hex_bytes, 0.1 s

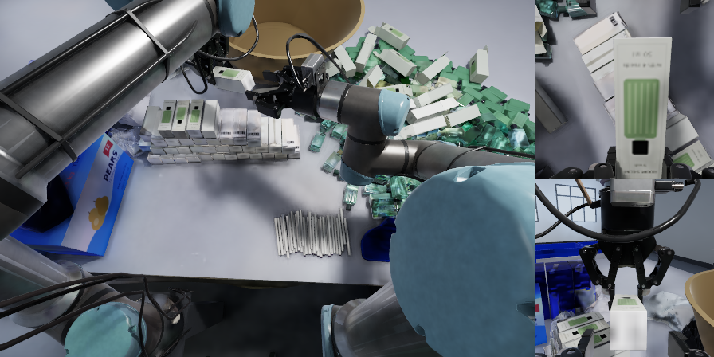R -31 449 450, -82 26 51, 53 1 85, 68. L -139 476 515, 3 100 -1, -52 1 -85, 38. Camera 750, -2 91 42, 100 2 0

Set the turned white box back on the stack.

7D38147D77EB8178EE3837EE7E783B81D7CE8BFFFF
